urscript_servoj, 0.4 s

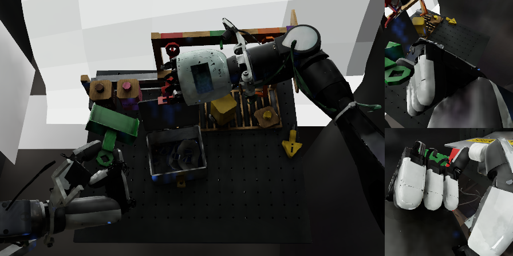R joints -1 -90 114 -100 78 -15, 549 -11 197, -13 17 -98, 26 -95 -20, 21, tips 51 102 73, 53 56 77, 28 80 14, 41 79 -2, 54 79 -14. L joints 14 -26 40 -63 44 -107, 402 145 229, 87 -1 -48, -25 -87 -43, 18, tips 39 -95 72, 39 -51 74, 23 -73 15, 37 -72 0, 53 -72 -12. Camera 147 -12 851, 43 0 -90, -4 -100 -2
servoj([-0.0173, -1.5770, 1.9885, -1.7415, 1.3608, -0.2590]) # right
rq_move(200) # right
set_thumb([0.051, 0.102, 0.073]) # right
set_index([0.053, 0.056, 0.077]) # right
set_middle([0.028, 0.080, 0.014]) # right
set_ring([0.041, 0.079, -0.002]) # right
set_little([0.054, 0.079, -0.014]) # right
servoj([0.2437, -0.4461, 0.6934, -1.0973, 0.7744, -1.8755]) # left
rq_move(209) # left
set_thumb([0.039, -0.095, 0.072]) # left
set_index([0.039, -0.051, 0.074]) # left
set_middle([0.023, -0.073, 0.015]) # left
set_ring([0.037, -0.072, 0.000]) # left
set_little([0.053, -0.072, -0.012]) # left

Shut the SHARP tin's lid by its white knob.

servoj([-0.0266, -1.5107, 1.8718, -1.7266, 1.2998, -0.3046]) # right
rq_move(255) # right
set_thumb([0.052, 0.100, 0.073]) # right
set_index([0.053, 0.058, 0.077]) # right
rq_move(255) # left
set_index([0.039, -0.050, 0.075]) # left
